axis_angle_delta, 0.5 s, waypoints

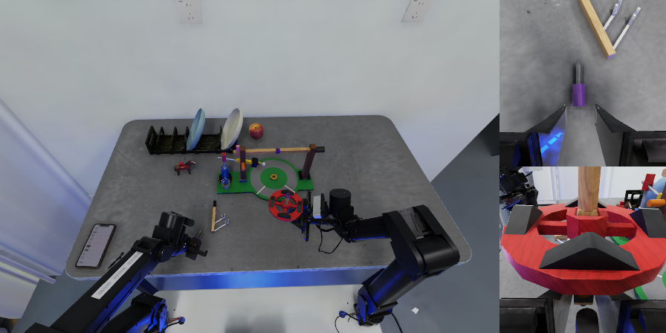R 289 -90 90, 23 94 -24, 97 -24 0, 20. L 218 226 43, 43 -19 -89, -41 -91 0, 30. Camera -106 49 832, 63 -3 -78, -4 -100 1

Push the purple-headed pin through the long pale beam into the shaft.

right position: 0.0 0.0 0.0; rotation: -0.48 0.87 0.10 0.1; gripper: 0.0
left position: 1.5 -0.4 -2.8; rotation: 0.24 -0.66 -0.71 0.7; gripper: 3.0
